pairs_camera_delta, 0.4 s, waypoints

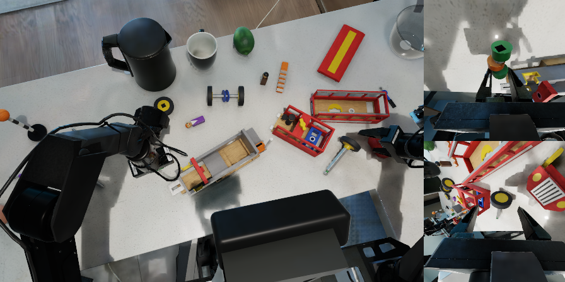R 421 5 756, -50 -9 86, 70 54 46, 78. L -147 72 770, 5 29 96, 92 -38 7, 30. Camera 816, 0 -27 -96

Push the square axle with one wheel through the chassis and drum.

R: position x=-21 y=-1 z=+49 rotation rx=-1.9 ry=+0.6 rz=+0.5 grip=+1 | L: position x=+0 y=+0 z=+0 rotation rx=+0.0 ry=+0.0 rz=+0.0 grip=-30
